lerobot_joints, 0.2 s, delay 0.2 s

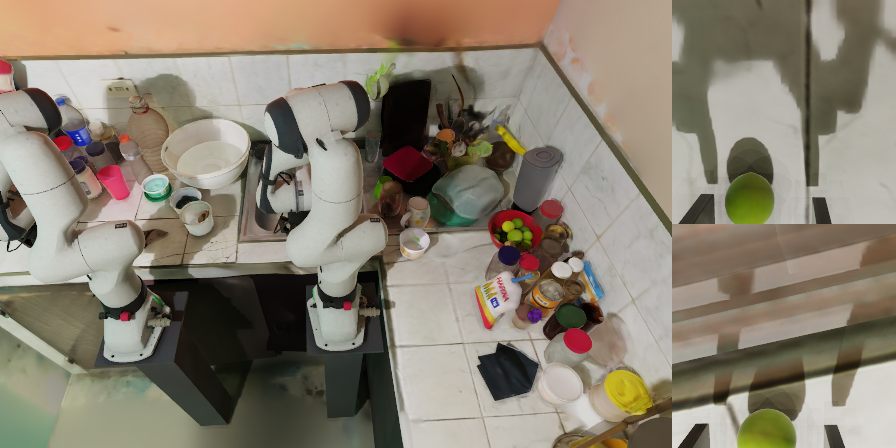R joints 11 2 13 -170 19 163 18, 255 -188 25, -15 3 -99, -22 -98 0, 61. L joints 21 18 29 -147 -26 160 73, 257 665 28, 0 -1 -100, 0 -100 1, 53. Camera -599 -267 1189, 62 -3 -78, -5 -100 0
{"right_j1.pos": 10.9, "right_j2.pos": 1.7, "right_j3.pos": 13.1, "right_j4.pos": -169.9, "right_j5.pos": 18.9, "right_j6.pos": 163.0, "right_j7.pos": 18.3, "right_grip.pos": 69, "left_j1.pos": 20.5, "left_j2.pos": 18.1, "left_j3.pos": 28.9, "left_j4.pos": -147.0, "left_j5.pos": -25.8, "left_j6.pos": 160.5, "left_j7.pos": 72.7, "left_grip.pos": 60}

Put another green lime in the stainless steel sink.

{"right_j1.pos": 11.2, "right_j2.pos": 2.8, "right_j3.pos": 13.1, "right_j4.pos": -169.8, "right_j5.pos": 19.3, "right_j6.pos": 164.0, "right_j7.pos": 17.5, "right_grip.pos": 50, "left_j1.pos": 21.6, "left_j2.pos": 20.8, "left_j3.pos": 27.4, "left_j4.pos": -145.5, "left_j5.pos": -27.7, "left_j6.pos": 161.7, "left_j7.pos": 73.8, "left_grip.pos": 60}
